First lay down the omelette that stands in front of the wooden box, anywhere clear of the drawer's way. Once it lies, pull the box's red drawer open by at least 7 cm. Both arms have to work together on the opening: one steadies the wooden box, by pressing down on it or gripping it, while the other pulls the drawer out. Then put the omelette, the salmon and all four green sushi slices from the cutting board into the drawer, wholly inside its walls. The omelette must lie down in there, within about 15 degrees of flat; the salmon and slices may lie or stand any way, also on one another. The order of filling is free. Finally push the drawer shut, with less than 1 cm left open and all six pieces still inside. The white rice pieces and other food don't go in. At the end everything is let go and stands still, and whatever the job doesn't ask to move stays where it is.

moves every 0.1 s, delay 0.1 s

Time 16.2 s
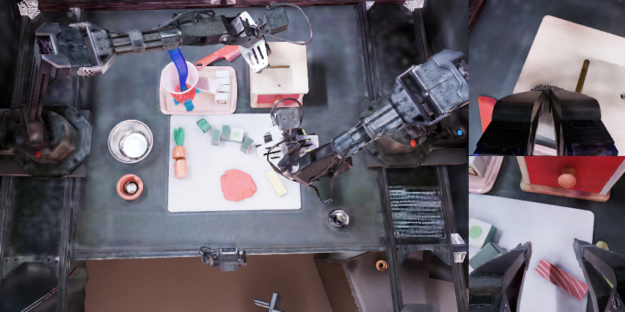C576 R526755331488573567598499519042 L522744381557580521466499594000

R504492530496509500500 L503494502
R504493528497508499500 L502496502
R504493522497506499500 L501497501
R503494515498504500500 L500498501
R501494513498504501500 L499499501
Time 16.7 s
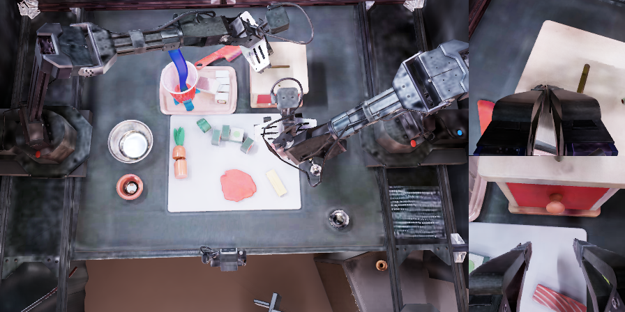C576 R527754342496576564600499508042 L523744382558578522466499594000

R501496512498503500500 L498500501
R501495512498503500500 L498501501
R500495511498504500500 L498501500
R499495510498504501500 L497503501
R498494510498503501500 L497504500
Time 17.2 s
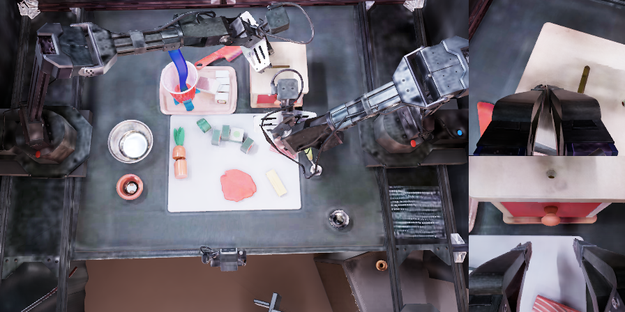C576 R528754345500578562600497503042 L523744382559577522466499594000

R497494508 L498503500
R497494505 L497503500
R497493503 L496503501
R497493502 L496504501
R497493502 L497503500
R497493502 L496504500
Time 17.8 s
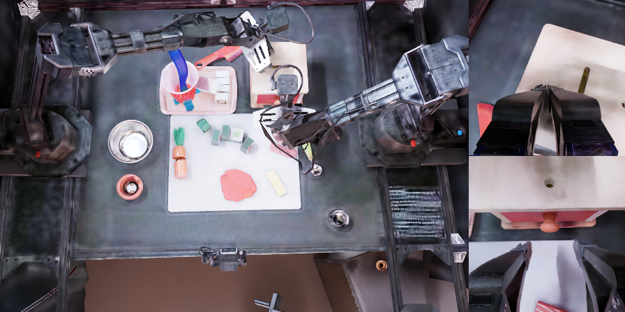C576 R528754347501579561600498502042 L524744382560577522466499594000

R498495502 L496504500
R499497501 L496504500
R499498501 L497503500
L496504500
L496503500
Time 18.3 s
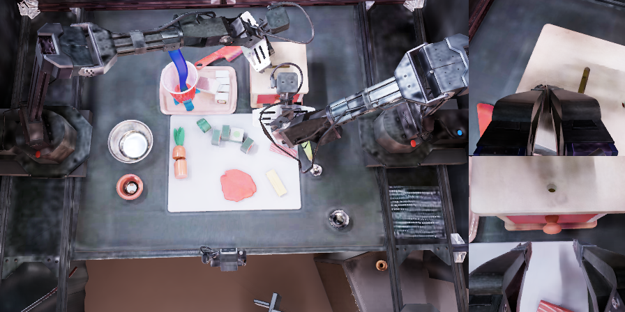C576 R527753347500579561600498502042 L524744382560577522466499594000

L496504500
L497503500
L496504500
L496503500
L496504500
L497503500
R504507508500502499500 L497508500
R507513516500503498500 L496513500
R507520521500502498500 L496513500
R507526520 L494512499
R506522513501500498492 L494510499499500503500
R505517507500500498493 L493511499499500503500
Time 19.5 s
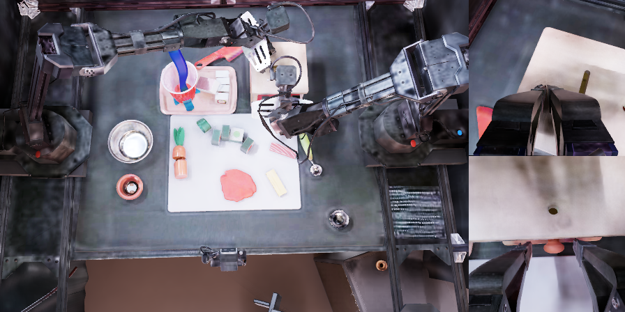C576 R527758354501579561600499500038 L525744383561576523465499594000

R504511502500499498485 L493511499499500503500
R504509500500500498488 L493511499499500503500
R505507499500499498479 L493513498499500504500
R503506498500499499484 L493512499499500504500
R499504495500499500489 L493511499499500504500
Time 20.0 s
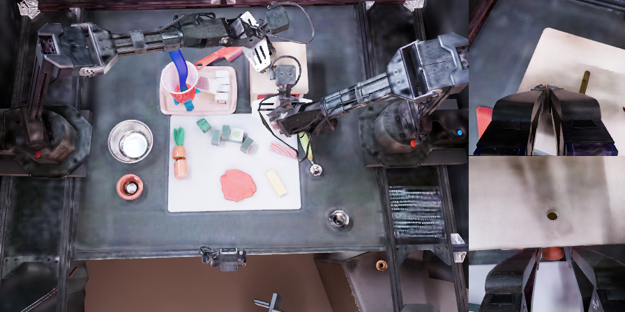C576 R527759355501579561600498500022 L525744383562575523466499594000

R496503494500498501489 L493511498499500504500
R495503480500498501489 L493510499499500503500
R494503467 L493511499498500504500
R494503458 L493511499498500504500
R494503457499497501490 L493511499499500504500
R494503459 L493510499499500504500
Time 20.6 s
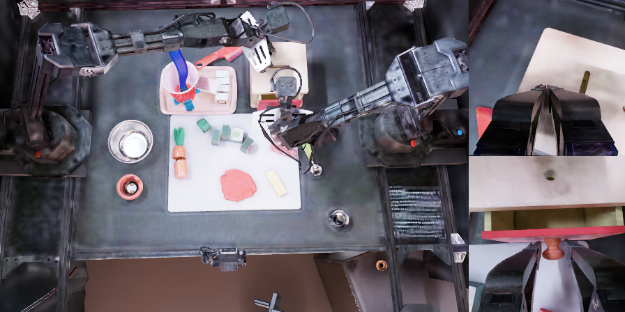C576 R528759343501579561600498500022 L525744383562575523465500594000

R495503459 L493510499499500503500
R494503464 L493510499499500503500
R495503469 L493511499499500504500
R496503481500499501514 L493512499499500504500
R497503490500499500509 L493511499499500504500
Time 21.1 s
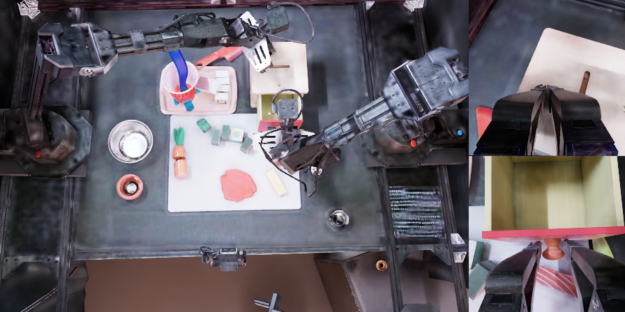C576 R527759332500579561600499501028 L525744383562575523465500594000

R497501495500499501513 L493510499499500504500
R499499498500499500507 L493510499499500504500
R498498486498496499506 L490496497499500503500
R498495475496492499500 L487481496499500503500
R499496476496493499500 L487481496499500503500
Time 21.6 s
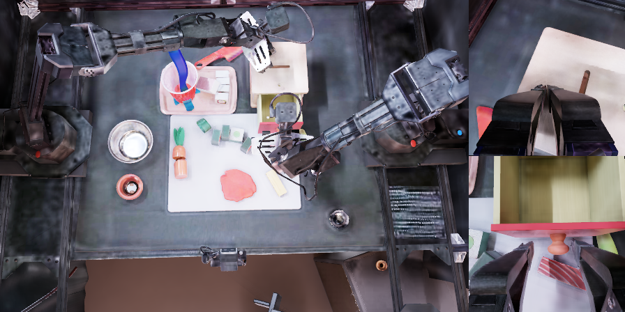C576 R526758329498581559600499505039 L523744382560577523465499594000

R499498476495491499500 L483470495
R499501477495490499500 L478461493
R499503476494489499500 L478454493
R499504475494489498506 L477446492501500496500
R499505475494489498506 L474446492501500496500
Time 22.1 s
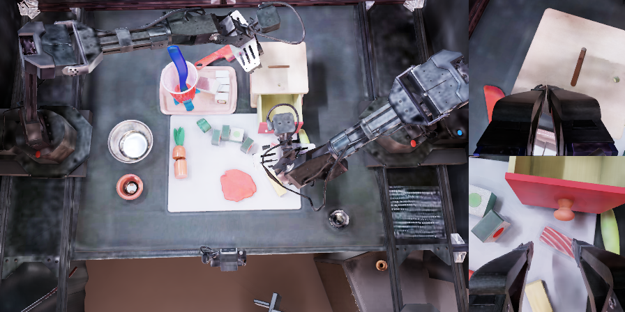C576 R525758319492585552598497520041 L514738379555581521465499594000

R500506475493489498500 L472447491501500496500
R500504482495492499500 L480457494501500496500
R499503482495492499500 L480459493501500496500
R499504479494491499500 L475458492501500496500
R498504475493489499500 L472451490501500495500
